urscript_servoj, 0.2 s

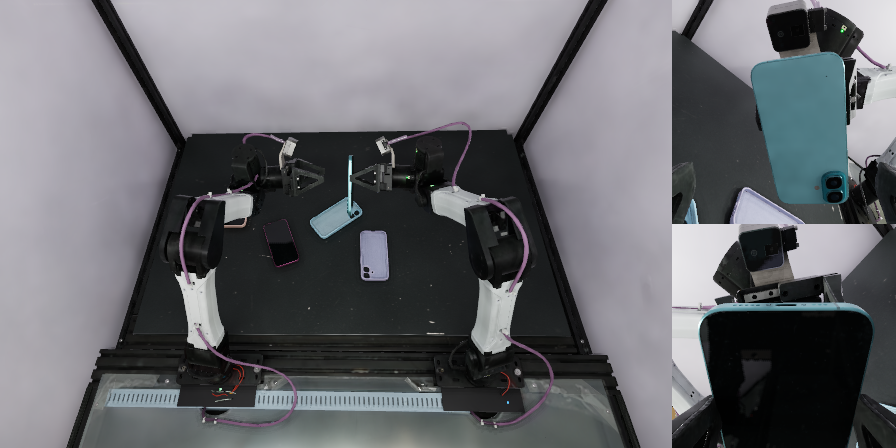R joints 16 116 73 31 -71 38, 423 -23 209, 6 100 -7, 66 -9 -74, 71. L joints -9 120 71 51 79 -40, 434 71 203, 4 -100 0, -77 -3 63, 93. Camera -156 -1 940, 52 3 -86, 1 -100 -3
servoj([0.2778, 2.0229, 1.2747, 0.5495, -1.2359, 0.6564]) # right
rq_move(61) # right
servoj([-0.1571, 2.0994, 1.2354, 0.8816, 1.3710, -0.7050]) # left
rq_move(2) # left

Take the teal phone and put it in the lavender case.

servoj([0.2802, 1.9323, 1.2090, 0.3766, -1.1334, 0.6299]) # right
rq_move(174) # right
servoj([-0.0956, 2.0561, 1.1946, 0.9037, 1.4721, -0.7129]) # left
rq_move(0) # left
